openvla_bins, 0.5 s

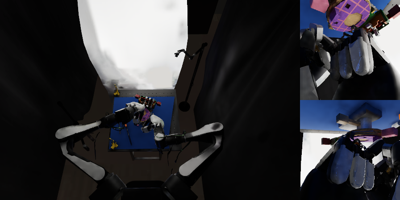R -42 174 1175, -91 -10 41, -38 61 -69, 11, tips 47 92 64, 49 54 69, 27 75 4, 40 74 -11, 54 71 -26. L -71 139 1159, 52 74 42, 37 -64 67, 9, tips 31 -92 68, 27 -58 71, 13 -73 13, 26 -76 -3, 41 -77 -15. Camera 1206, 0 -53 -85

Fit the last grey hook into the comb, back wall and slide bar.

128 129 128 127 128 128 0 128 128 128 128 128 128 128 128 128 128 128 128 128 128 128 128 129 128 126 128 128 78 127 122 130 129 132 130 128 128 128 128 128 128 128 128 128
